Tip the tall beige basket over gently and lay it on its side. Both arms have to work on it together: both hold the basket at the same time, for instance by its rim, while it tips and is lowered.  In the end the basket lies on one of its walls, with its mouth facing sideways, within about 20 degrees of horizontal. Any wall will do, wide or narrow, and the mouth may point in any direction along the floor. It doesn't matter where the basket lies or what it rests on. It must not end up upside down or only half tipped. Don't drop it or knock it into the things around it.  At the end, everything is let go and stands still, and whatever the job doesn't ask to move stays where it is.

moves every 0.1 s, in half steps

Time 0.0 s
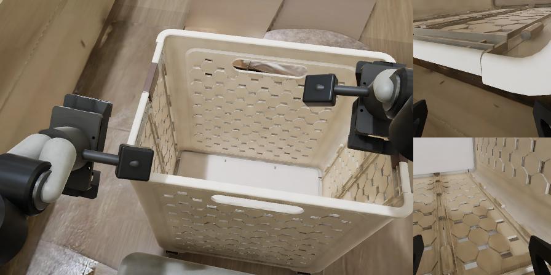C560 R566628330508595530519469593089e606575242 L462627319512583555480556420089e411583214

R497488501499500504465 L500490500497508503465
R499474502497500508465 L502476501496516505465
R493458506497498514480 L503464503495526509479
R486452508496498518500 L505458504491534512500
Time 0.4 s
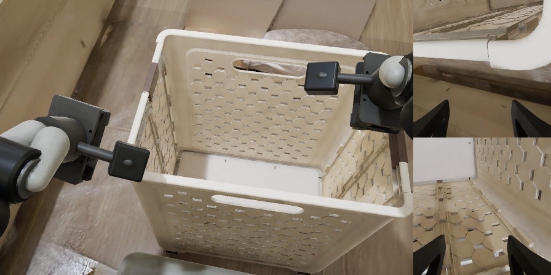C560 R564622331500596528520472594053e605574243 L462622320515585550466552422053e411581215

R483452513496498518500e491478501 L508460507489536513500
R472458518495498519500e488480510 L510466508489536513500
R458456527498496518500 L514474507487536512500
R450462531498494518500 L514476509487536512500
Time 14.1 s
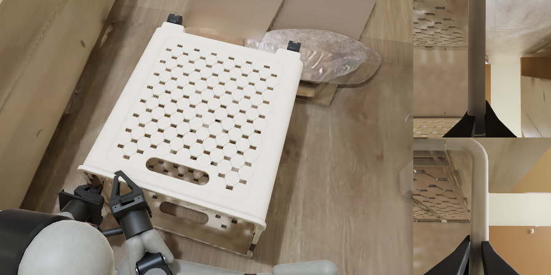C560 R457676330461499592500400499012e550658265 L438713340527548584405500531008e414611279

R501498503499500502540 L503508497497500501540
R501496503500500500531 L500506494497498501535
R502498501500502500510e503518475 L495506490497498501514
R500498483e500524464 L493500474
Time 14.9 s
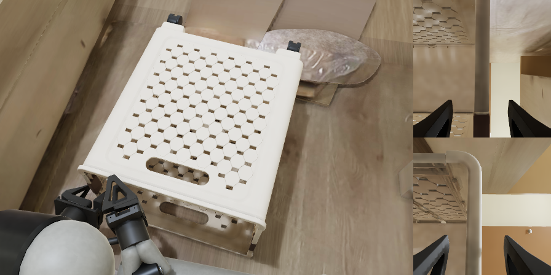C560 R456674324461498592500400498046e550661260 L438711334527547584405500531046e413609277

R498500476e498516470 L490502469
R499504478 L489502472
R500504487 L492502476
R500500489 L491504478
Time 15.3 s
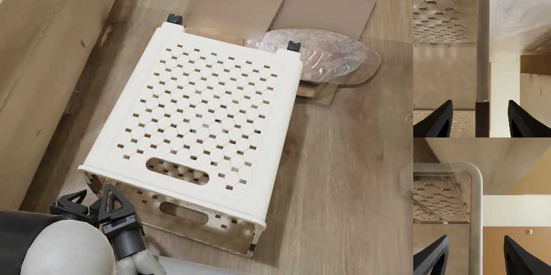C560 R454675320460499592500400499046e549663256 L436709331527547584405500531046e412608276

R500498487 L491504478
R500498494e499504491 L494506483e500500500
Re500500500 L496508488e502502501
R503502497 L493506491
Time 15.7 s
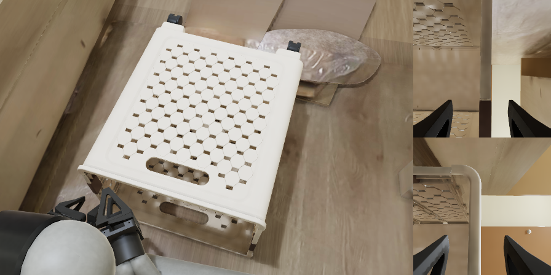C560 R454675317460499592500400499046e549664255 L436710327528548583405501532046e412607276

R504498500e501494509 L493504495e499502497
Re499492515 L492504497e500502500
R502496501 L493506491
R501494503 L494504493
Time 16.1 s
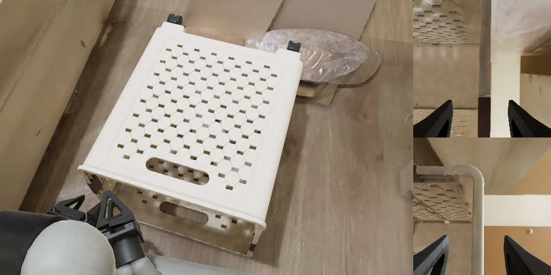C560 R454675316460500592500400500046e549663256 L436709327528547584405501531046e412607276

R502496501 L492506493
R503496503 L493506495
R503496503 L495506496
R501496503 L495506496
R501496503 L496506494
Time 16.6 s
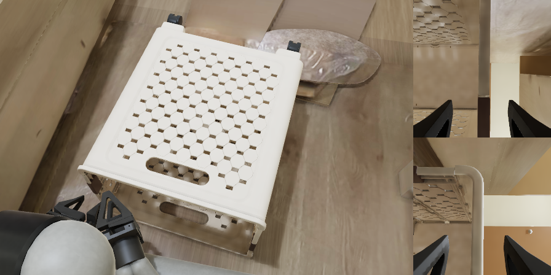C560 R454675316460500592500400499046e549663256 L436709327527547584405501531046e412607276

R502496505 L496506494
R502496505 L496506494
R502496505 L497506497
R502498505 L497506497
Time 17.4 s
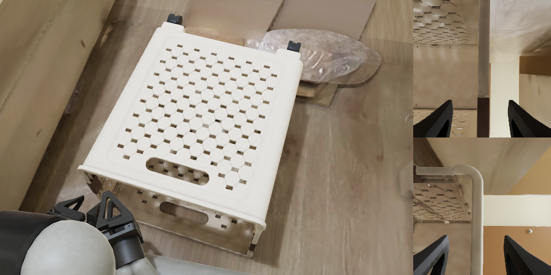C560 R454675316461499592500400499046e549663256 L436709327527548584405501531046e412607276

R501498503 L497506497
R501498503 L497506497
R502498505 L497504497
R502498505 L495504496
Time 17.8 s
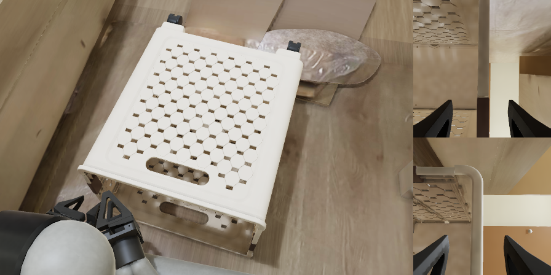C560 R454675316461499592500400499046e549663256 L435709327527548584405501531046e412607276

R501498503 L497504497
L499504497
R502498505 L497504497
R502498505 L497504497
R501498503 L497504497
R501498503 L499504497
R500498504 L499504497
R500498504 L497504497
R503498503 L497504497
R503498503 L499502497
R503498503 L499502497
R503500503 L499504497
R503500503
done
